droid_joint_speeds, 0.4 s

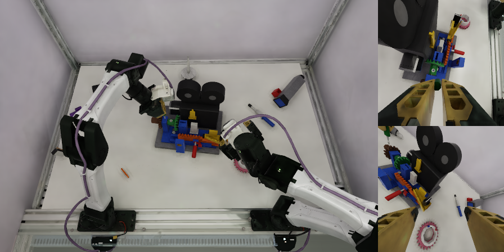R joints 51 50 38 -23 33 -11, 244 -146 205, 85 20 -49, 44 -77 46, 79. L joints -17 112 105 -77 33 66, 351 106 180, -7 -55 -83, -99 -7 13, 12. Camera -159 -4 966, 49 2 -87, 0 -100 -2

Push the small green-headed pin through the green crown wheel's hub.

[0.46, 0.53, 0.02, 0.34, 0.50, 0.04, 0.14, -0.08, 0.07, 0.12, -0.03, -0.11, 0.25, 1.00]
